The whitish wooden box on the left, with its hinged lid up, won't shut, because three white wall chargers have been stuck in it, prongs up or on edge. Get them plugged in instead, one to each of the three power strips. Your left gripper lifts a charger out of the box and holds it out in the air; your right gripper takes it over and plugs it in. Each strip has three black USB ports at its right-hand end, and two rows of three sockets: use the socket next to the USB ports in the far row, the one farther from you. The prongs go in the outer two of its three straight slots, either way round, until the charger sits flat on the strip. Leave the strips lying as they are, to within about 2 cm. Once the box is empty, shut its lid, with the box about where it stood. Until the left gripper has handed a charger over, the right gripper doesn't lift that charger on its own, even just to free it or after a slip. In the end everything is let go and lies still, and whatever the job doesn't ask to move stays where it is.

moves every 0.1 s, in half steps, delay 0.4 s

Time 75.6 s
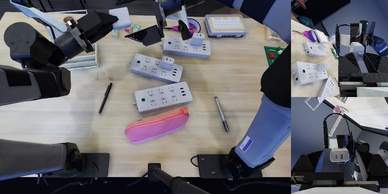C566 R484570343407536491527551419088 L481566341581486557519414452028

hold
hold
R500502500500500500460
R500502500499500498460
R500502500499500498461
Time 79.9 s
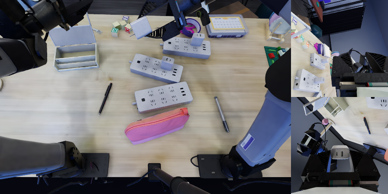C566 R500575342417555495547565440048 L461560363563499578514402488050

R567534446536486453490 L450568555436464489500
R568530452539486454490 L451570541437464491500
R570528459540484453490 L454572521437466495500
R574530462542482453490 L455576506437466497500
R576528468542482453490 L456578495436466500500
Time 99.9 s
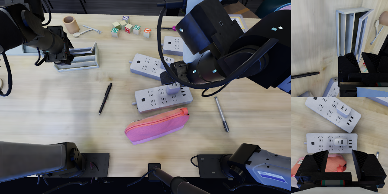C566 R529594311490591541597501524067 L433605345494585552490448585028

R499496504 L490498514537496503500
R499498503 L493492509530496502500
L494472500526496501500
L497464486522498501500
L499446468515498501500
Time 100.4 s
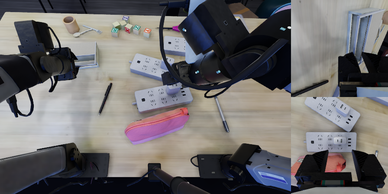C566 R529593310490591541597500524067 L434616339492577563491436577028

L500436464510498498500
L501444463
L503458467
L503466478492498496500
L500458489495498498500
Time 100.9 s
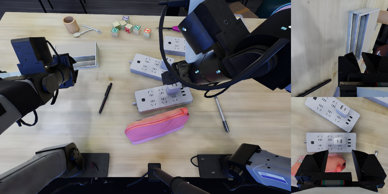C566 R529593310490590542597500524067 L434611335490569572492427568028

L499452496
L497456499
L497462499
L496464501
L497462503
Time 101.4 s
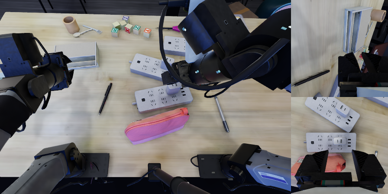C566 R529592310490590542597500524067 L435604329490569572491428568028

L495460504
L495458504
L496464506
L496470508
L495474508
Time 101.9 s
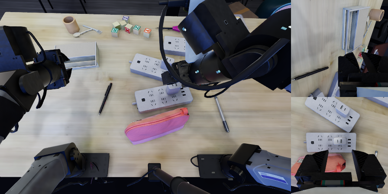C566 R529592310490590542597500524067 L435600328491570571491429569028

L495476508
L495474510
L493472511
L495476510
L496486508
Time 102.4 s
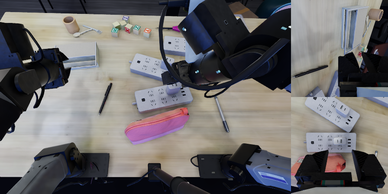C566 R529592310490590542597500524067 L435598327491571570491429570028

hold
hold
hold
hold
hold
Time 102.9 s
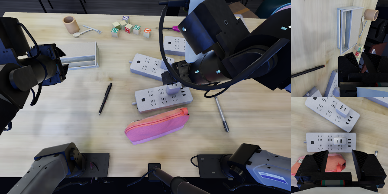C566 R529592310490590542597500524067 L434595329490569572491427568028

hold
hold
hold
hold
hold
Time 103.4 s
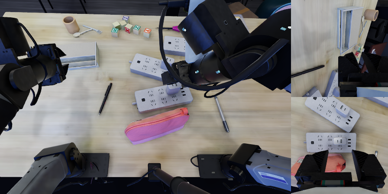C566 R529593310490590542597500524067 L435595329490569572490427568028

hold
hold
hold
hold
hold
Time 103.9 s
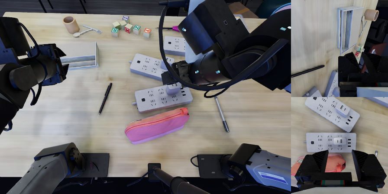C566 R529593310490590542597500524067 L434595329490569572490427568028

done
